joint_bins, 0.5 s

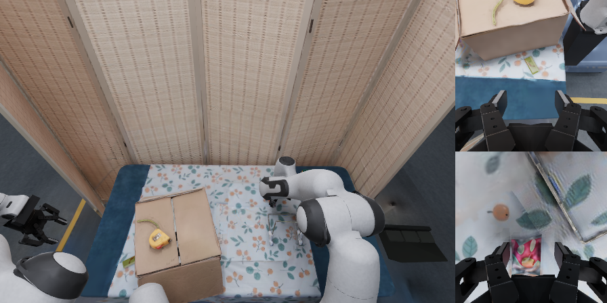R joints 3 33 2 -113 -2 145 83, 601 -192 36, -3 0 -100, -86 52 2, 55. L joints 115 19 -59 -100 -2 86 97, 284 665 323, 1 -50 -86, -100 -3 0, 60. Camera -50 63 1132, 68 0 -74, 2 -100 1

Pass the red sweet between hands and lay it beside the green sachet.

128 131 128 128 128 131 128 168 128 128 128 128 128 128 128 179
